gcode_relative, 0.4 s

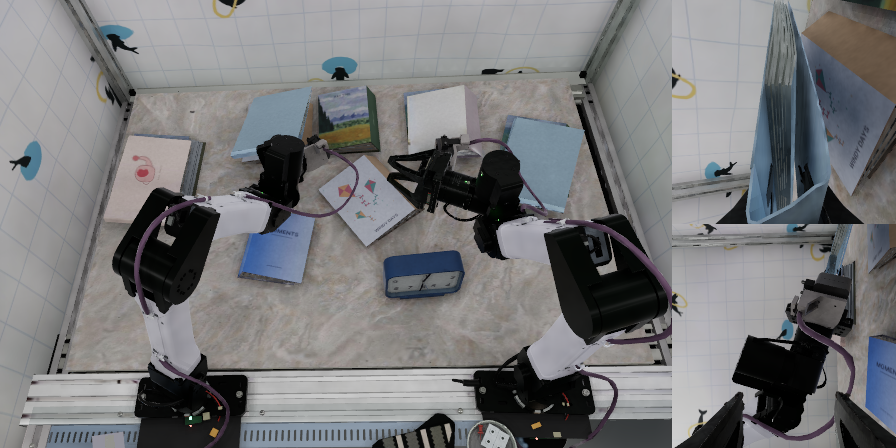R 349 -74 203, 41 91 -2, -2 -1 -100, 48. L 484 156 120, 93 16 -34, -31 -21 -93, 17. Camera -172 -7 943, 49 5 -87, 0 -100 -5

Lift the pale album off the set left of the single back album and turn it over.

T1 G91 G1 X0.0 Y0.0 Z0.0 A0.0 B0.0 C0.0 S48.3
T2 G91 G1 X0.1 Y-0.1 Z0.5 A0.0 B0.0 C0.0 S0.0
